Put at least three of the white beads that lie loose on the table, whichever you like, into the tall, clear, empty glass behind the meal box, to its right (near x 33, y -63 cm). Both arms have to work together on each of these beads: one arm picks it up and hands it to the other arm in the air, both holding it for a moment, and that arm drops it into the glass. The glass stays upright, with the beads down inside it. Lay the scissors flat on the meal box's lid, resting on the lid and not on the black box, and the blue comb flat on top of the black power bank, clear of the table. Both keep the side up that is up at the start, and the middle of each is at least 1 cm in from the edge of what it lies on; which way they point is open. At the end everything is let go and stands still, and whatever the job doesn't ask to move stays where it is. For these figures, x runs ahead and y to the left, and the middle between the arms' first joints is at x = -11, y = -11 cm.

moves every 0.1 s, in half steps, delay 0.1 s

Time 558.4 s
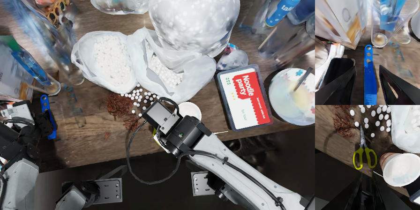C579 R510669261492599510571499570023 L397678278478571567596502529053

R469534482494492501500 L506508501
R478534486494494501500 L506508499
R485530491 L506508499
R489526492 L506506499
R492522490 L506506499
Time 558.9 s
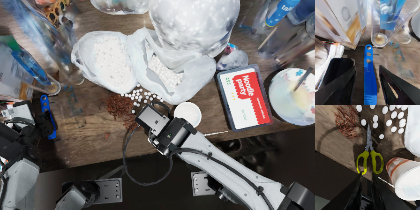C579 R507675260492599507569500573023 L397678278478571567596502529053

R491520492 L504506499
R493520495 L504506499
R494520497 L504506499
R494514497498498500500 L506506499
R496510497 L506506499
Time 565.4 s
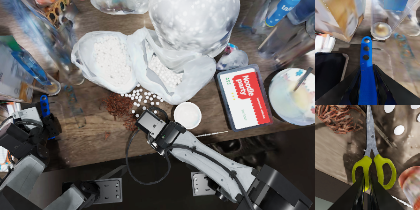C579 R507688258495600505568500574014 L399688277480573566596500529032

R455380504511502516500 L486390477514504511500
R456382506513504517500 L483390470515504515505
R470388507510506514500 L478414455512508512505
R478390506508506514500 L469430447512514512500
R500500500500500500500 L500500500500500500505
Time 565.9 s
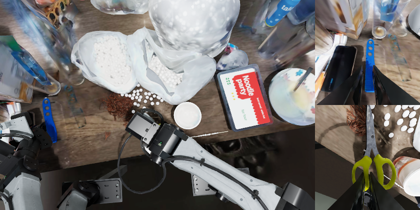C579 R503669255495600505567500575014 L398675264479573565595498532024

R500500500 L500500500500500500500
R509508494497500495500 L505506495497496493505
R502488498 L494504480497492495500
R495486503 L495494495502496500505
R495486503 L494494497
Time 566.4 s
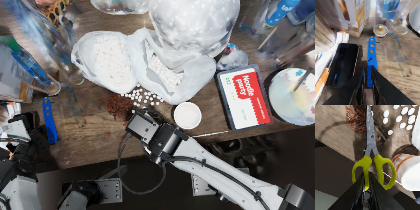C579 R504671254496600504567499575014 L398676265480574564595498531016

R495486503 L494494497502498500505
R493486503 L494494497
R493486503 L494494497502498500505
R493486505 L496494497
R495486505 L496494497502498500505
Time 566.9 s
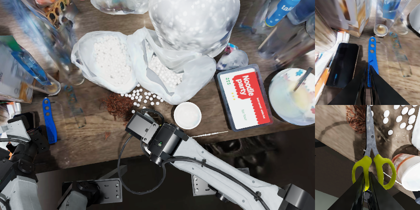C579 R504671254496600504566499575014 L398676265480574564595498531010

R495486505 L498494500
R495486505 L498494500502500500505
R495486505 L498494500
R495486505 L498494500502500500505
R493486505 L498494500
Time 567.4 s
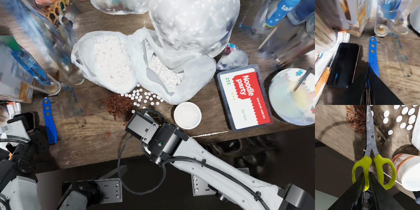C579 R504671254496600504566499575014 L398676264480574564595498532002

R493486505 L498494500502500500505
R493486505 L500494500
R493486505 L500494502502500500505
R493488505 L500494502
R493488505 L500494502
R488470508505500507500 L500494502502500502514
R486452510506500509500 L500494502502500502509
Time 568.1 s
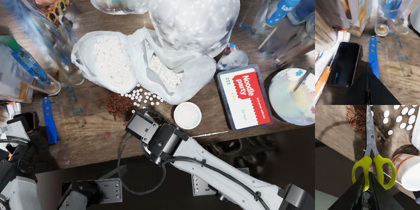C579 R504671254496600504566499575014 L398676264480574564595498532002

R487432514508502512500 L500494502502500502521
R493422515508502512500 L499494504502500502515
R517438517506506511500 L502498511502502502527
R539460520504510509500 L503502517504502503519
R564486514499514504500 L505506525504502503518
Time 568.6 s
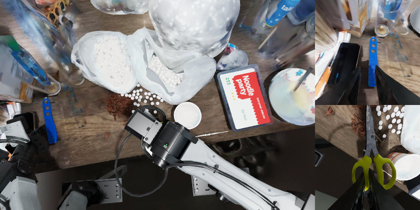C579 R505661255493600506568500574014 L397675265479573565595499532038

R577508504496514501500 L513516529500504500509
R586516500494514499500 L517526530498502498505
R585512502496516499500 L515528529498502498500
R582506507498516502500 L512528523
R582506507500516502500 L509524516496498497500
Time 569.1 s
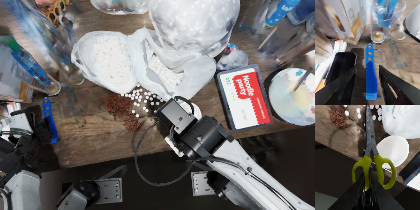C579 R523660259494600507578500563014 L399676273480570569596501527052

R582506509500514502500 L507520507
R579506511500512502500 L506516503
R579504515500512502500 L504516499
R576504518499512504500 L502514498
R572500528503510505500 L502514498
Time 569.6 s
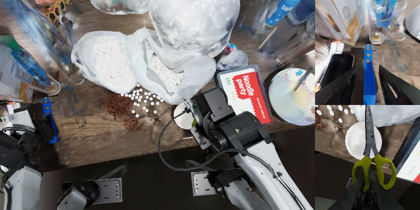C579 R539659264495599510586499551014 L399677274480570569596501527052

R565496535505508505500 L504512499
R564496537506508503500 L504512499
R565498543506508503500 L504512499
R568496547506508503500 L502512498
R568494549506508503500 L503512496
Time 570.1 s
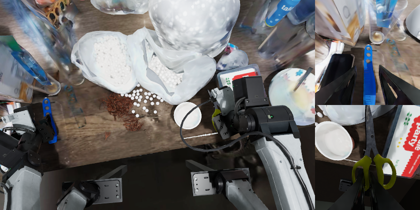C579 R556660271497599511592499538014 L399677274480570569596501528052

R570494550506510503500 L505512497
R570498550507510503500 L502512498
R570508550507510503500 L502512498
R566514547506510503500 L502512498
R543510532503506505500 L502512498
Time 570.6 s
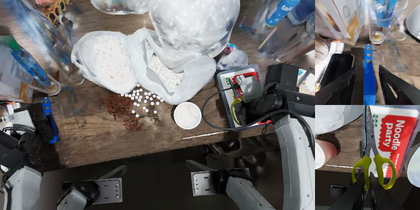C579 R572662279498599513596498528014 L399677274480570569596501528052

R536514527505504505500 L502512498
R533516529507504503500 L505510497
R533520529506506503500 L502506498
R518526514501504504500
R506526503499502506500
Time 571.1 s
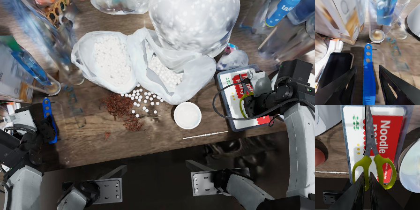C579 R579666283499599514597498524014 L400678274480571568596501528052

R499526494497502506500
R496532489495502507500
R496532487495502507500
R496532487495502507500
R496526489497502507500
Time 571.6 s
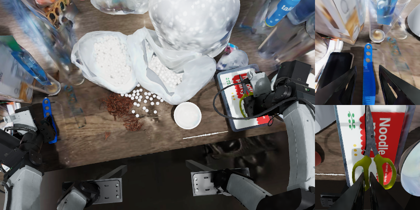C579 R579669283498599513597498524014 L400678274480571568596500528052

R496526491497502506500
R495526493497502506500
R495524493495502503500
R495520493495502503500
R497516493
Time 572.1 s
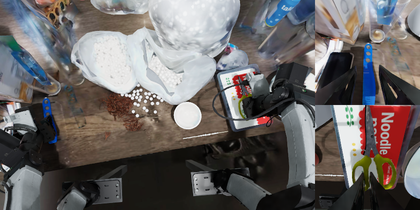C579 R579671283498599513597499524014 L400678274480571568596501528052

R497516493
R497516493
R497516493
R497516493
R497516493
R497512493
R496506497
hold
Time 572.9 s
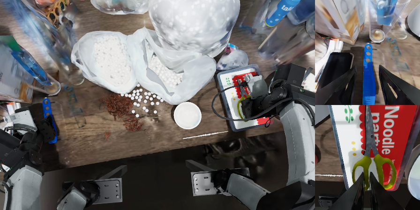C579 R579673282498599511597500524014 L400678274480571568596501528052

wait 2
L500504500
L500506500502502500500
L502520498500504500500
L505530497
L505528495500506498500
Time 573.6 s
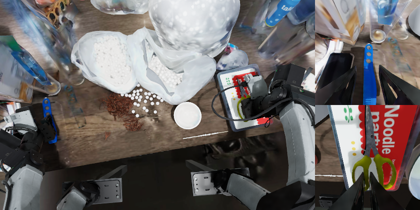C579 R579673282497599511597500523014 L399680274479570568596501528052

L507524495500506498500
L506520499500506498500
L504520499
L505518497
L505514497
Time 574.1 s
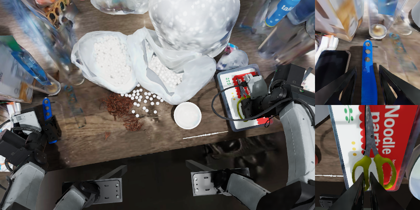C579 R579673282497599511597500523014 L400685274481571568596500527052

L505512497
L502512498
L502510498
L502506498
L502502498
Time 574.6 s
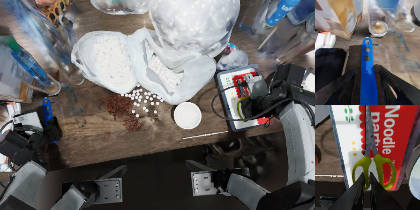C579 R579673282497599511597500523014 L400687274481571568596500527052

L502502498500502500500
L502502498
hold
hold
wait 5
L500502500
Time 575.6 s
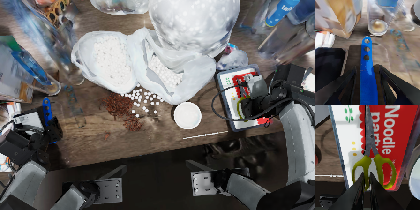C579 R579673282497599511597500523014 L400688274481571568597500526052

L500504500
L500506500
L500506498
L500504500500500500495
L500502498500500500495
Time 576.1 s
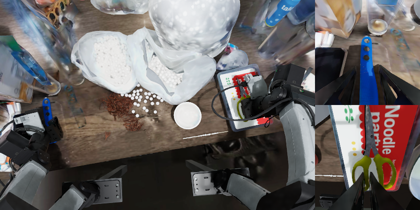C579 R579673282497599511597500523014 L400688274482571568597500526051

L500502498498500500490
L500502498498500500490
L500502498498498500490
L500502498498498500490
L500502498498498498490
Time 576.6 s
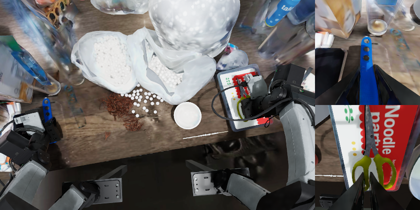C579 R579673282497599511597500523014 L400688274482571568597501525035

L500502498498498498490
L500502498498498500490
L500502498498498500495
L500502498498498498495
L500502498498498498495
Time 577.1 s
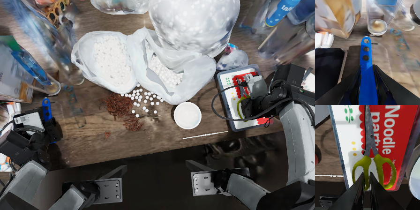C579 R579673282497599511597500523014 L401688274482571568597501525032

L500502498498498500505
L498500500
L498498500
L491480504502500502500
L486464512505500505500
L486432499505500505500
L484404489509502508500
L482388476512502512500
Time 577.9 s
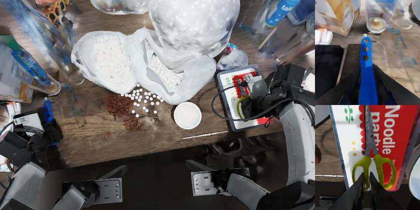C579 R579673282497599511597500523014 L402685270484574566597497526032

L483390472513504517500
L475412469511508516500
L463428469509510516500
L438452482508516512500
L422466493506522511500
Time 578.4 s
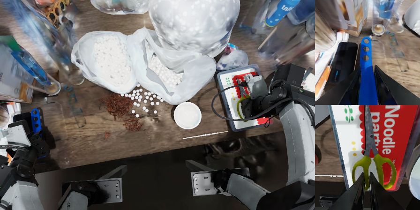C579 R579673282497599511597500523014 L397673261482572567596499527032

L412474502506526511500
L414476502506528511500
L422474506508528514500
L429478507507524516500
L452492507508518514500
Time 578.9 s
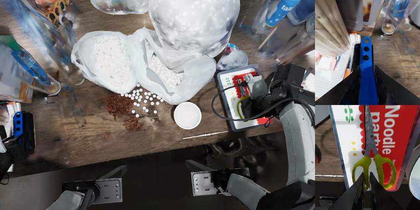C579 R579673282497599511597500523014 L382674259490572569599498517032

L468506508506514511500
L484512507505508507500
L493512507503504505500
L501510504
L510516502
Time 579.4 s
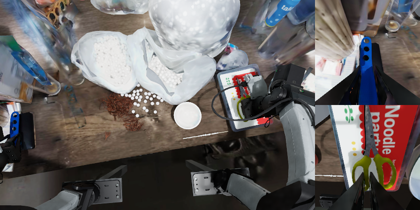C579 R579673282497599511597500523014 L378678259491570570599503511032

L512518500501502494500
L510514502
L507512503501500496500
L506514503
L506512503499500496500
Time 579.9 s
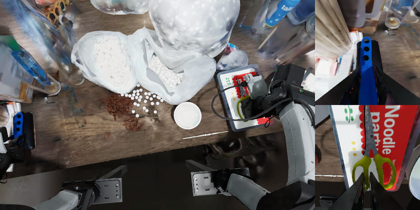C579 R579673282497599511597500523014 L379681259491571570599502510032

L506510503
L504504503
hold
hold
hold
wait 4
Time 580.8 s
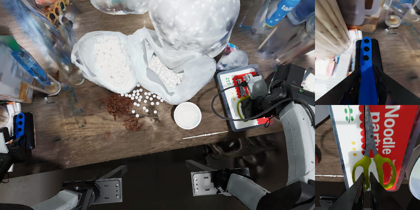C579 R579673282497599511597500523014 L379682259492571570599500511032

hold
hold
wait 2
R500502500
R500506500 L498500502
R500508498
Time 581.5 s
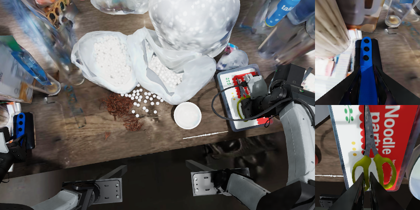C579 R579673282497599512597500523014 L380683259493571570599500511032

R500510498 L498500502
R500508498 L496500499
R500504498
R500500500500500500514 L494496501501500504514
R502496502500500498509 L492494500501500504512
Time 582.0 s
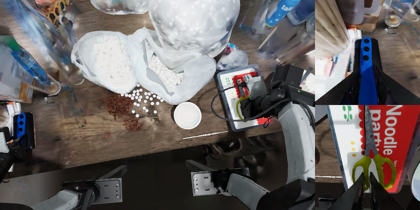C579 R579674282497599511597500523016 L380683259493572570599499511034

R503476507504500499500 L486472501505500507507
R506458511507500497500 L480452500506502511500
R506420513509500496500 L479414494506502513500
R507388518511500496500 L478378490509502518500
R505384519514502499500 L488366490510502522500
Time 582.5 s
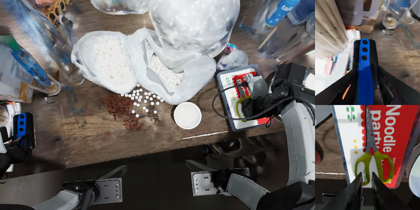C579 R579669281496600509597502523023 L381678258496573569599495511044

R500394520516504503500 L501374492510502522500
R487428516510508514500 L535418498506502513500
R479452516506512522500 L552454504504502509500
R470468517501514529500 L568484505501500504500
R464474518498516532500 L587512504
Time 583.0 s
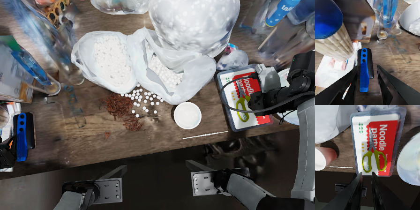C579 R576655282488599510598510519023 L387661258491570571599503509044

R460472519500516535507 L589516503497496495495
R457468520501518537507 L587510500497496495495
R455466522501518539514 L583504501498494498490
R453466522500520541510 L584506499498494498492
R453466522500520541508 L582510497499492496490
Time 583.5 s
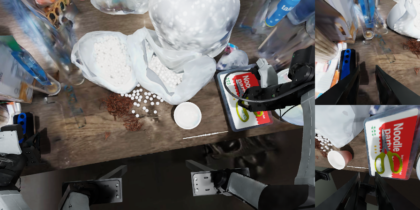C579 R568653284469595507595530510036 L405662259493571571600503507035

R453464522500520541500 L580512497499492496491
R451462521500518543500 L578512498499490496492
R447462521500518543500 L576512498497490495500
R444470514496518544500 L571512499497486495500
R442476507491518545500 L567512500497484495500
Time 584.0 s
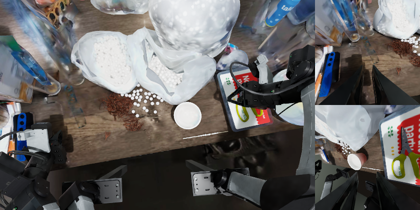C579 R560650286448585508585552499042 L424661261495569572600504503022

R442478505489518547500 L560506503492486499500
R442478503489518547500 L551496508488490500500
R446474508491518545500 L546496513481496505500
R447468512496516544500 L547486521476504510500
R445466512498516542500 L552484524475512512500
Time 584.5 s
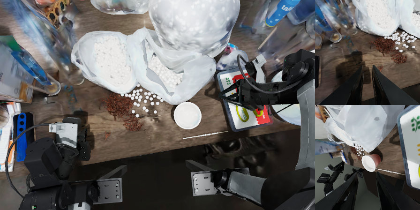C579 R550647287428568512567573485042 L445662263505578563599502490022

R443464510498516544500 L554484526477516514500
R446464508496516542500 L558484527481520513500
R450460507496514542500 L563484530482524511500
R458462504498512534500 L567484531482528509500
R467464504501510529500 L571484532482532507500
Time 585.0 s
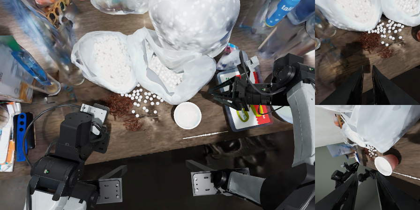C579 R543645289416552515548584477042 L459663267511589544595503470022

R475468501503506519500 L573486532480534506500
R484470499504504513500 L577484535480536506500
R490482498503502507500 L583484536481536505500
R494492497502500502500 L585486536483536503500
R494494497 L585488534488530500500
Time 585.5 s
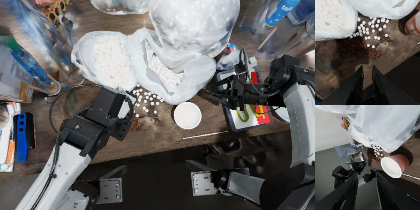C579 R540643289413545518540588473042 L477663273512597520585500448022

R494496497 L585490534492522499500
R494494497 L581502534498512498500
R494494497 L577514537504502499500
R494492497 L573528536506496499500
R494492497 L564532537508494500500
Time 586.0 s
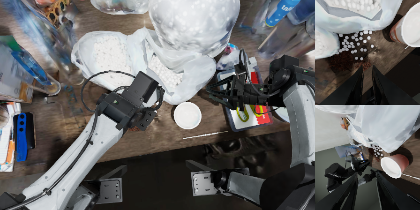C579 R540644289413545518540588473042 L494667278514598513579497439022

R494492497 L542522528508494500500
R494492497 L523524521506494501500
R494492497 L515524519506494501500
R494494497 L512532514504496501500
R496494497 L506528509
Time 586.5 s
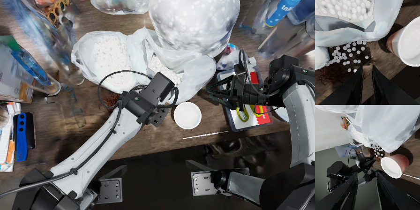C579 R540644289413545517540588473042 L501673281515598515580497440022

R498492498 L496530499
R498492500 L489530494499498506500
R498492500 L485530491499498508500
R498492500 L487528493499498508500
R498492500 L487528493499500506500
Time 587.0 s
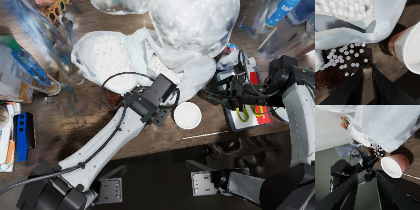C579 R540644289413545517540588473042 L502677281514598515580497440022

R498492500 L487528495499500506500
R498492500 L487524495499500506500
R498494500 L488520498
L490516498
L490514500
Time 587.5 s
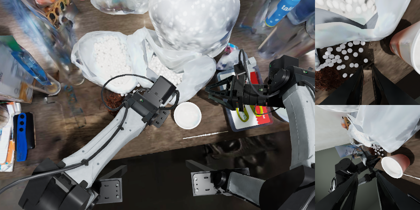C579 R539643289412545518540588474042 L501679280514598514580497440022

L490512498
L490512500
L490512500
L490512500
L490512498
L490512500
L490510500
L492506500
